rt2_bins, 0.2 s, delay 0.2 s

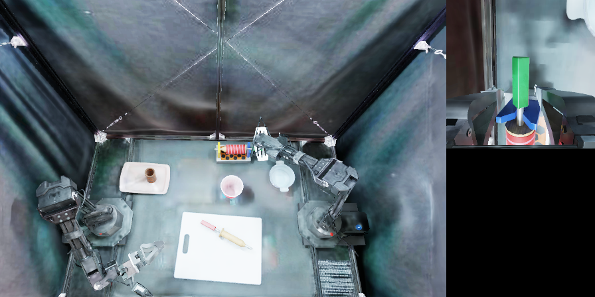R 338 -197 97, 29 -8 -95, -96 -3 -28, 33. L -118 192 241, 48 -86 -17, 8 -15 98, 53. Camera -215 12 1253, 43 -3 -90, 0 -100 4

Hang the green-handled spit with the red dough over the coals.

0 128 128 151 128 128 128 112 128 128 128 128 128 128 36
